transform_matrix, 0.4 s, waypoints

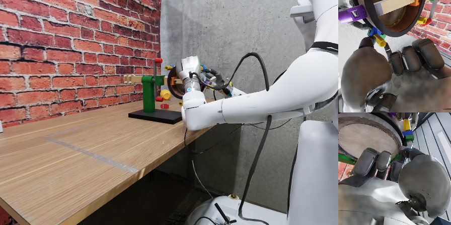R 377 -47 250, -4 97 22, -99 -1 -15, 0, tips -52 -162 220, -56 -165 222, -30 -140 134, -6 -137 139, 10 -146 127. L 363 54 244, 31 -93 -17, 58 5 81, 25, tips -59 153 217, -57 187 218, -28 153 120, -7 157 116, 12 161 110. Camera 28 820 242, 52 -83 -22, -85 -53 0
right matrix: 0.146 -0.988 -0.042 0.377 0.227 -0.008 0.974 -0.047 -0.963 -0.152 0.224 0.250; gripper: 0.000; thumb: -0.052 -0.162 0.220; index: -0.056 -0.165 0.222; middle: -0.030 -0.140 0.134; ring: -0.006 -0.137 0.139; little: 0.010 -0.146 0.127
left matrix: 0.749 0.583 0.314 0.363 0.354 0.048 -0.934 0.054 -0.560 0.811 -0.170 0.244; gripper: 0.025; thumb: -0.059 0.153 0.217; index: -0.057 0.187 0.218; middle: -0.028 0.153 0.120; ring: -0.007 0.157 0.116; little: 0.012 0.161 0.110

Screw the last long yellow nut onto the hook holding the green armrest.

right matrix: 0.146 -0.988 -0.041 0.377 0.228 -0.007 0.974 -0.047 -0.963 -0.152 0.224 0.250; thumb: -0.052 -0.161 0.220
left matrix: 0.656 0.697 0.289 0.364 0.355 0.053 -0.933 0.073 -0.666 0.715 -0.213 0.243; gripper: 0.038; thumb: -0.061 0.149 0.219; index: -0.059 0.193 0.219
